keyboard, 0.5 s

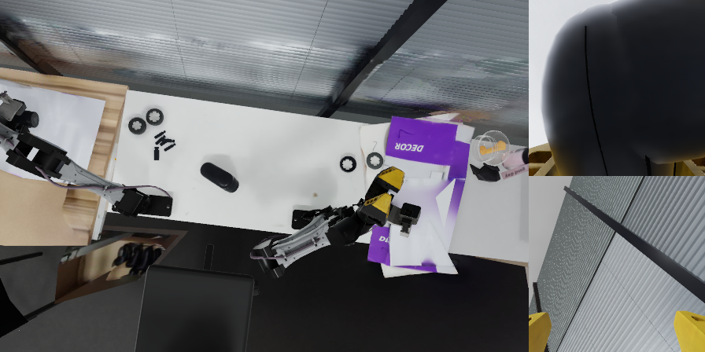R 352 852 58, 14 -86 48, 54 47 69, 79. L -728 1341 263, 2 100 -2, 95 -2 -32, 50. Camera 1390, 8 99 9, 100 -8 0

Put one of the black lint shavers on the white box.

L> f12 x41
